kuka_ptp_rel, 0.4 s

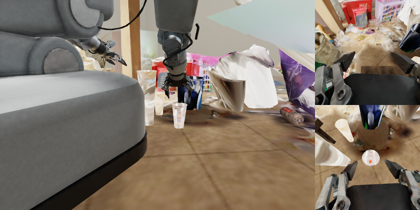R joints -100 51 15 113 30 -27 10, 287 -220 136, 57 19 -80, 32 -95 0, 82. L joints 91 -76 -29 -116 -9 29 0, 431 216 250, 83 -9 -55, -13 -99 -2, 98. Camera -476 -579 323, 83 50 -25, 52 -85 0

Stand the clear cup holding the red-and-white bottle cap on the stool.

R: PTP_REL {A1 5.97, A2 0.76, A3 -4.57, A4 -7.29, A5 0.08, A6 2.41, A7 -1.23}
R: GRIP(81.3)
L: PTP_REL {A1 -0.55, A2 2.49, A3 0.89, A4 -0.30, A5 -4.37, A6 0.66, A7 -1.93}
L: GRIP(88.5)
